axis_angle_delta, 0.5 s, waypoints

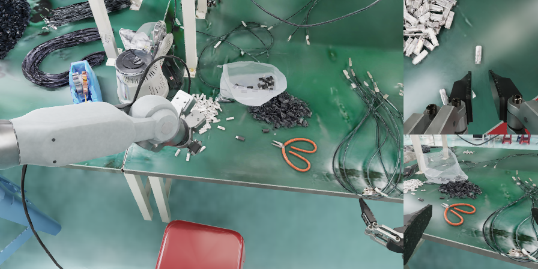R 422 -323 192, 94 27 -21, 28 -96 0, 100. L 574 98 42, 32 -20 -93, -52 -86 1, 17. Camera 109 21 835, 54 7 -84, 12 -99 0

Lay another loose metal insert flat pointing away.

left position: 0.5 -0.3 -0.1; rotation: 0.09 0.00 -1.00 5.2; gripper: 1.8
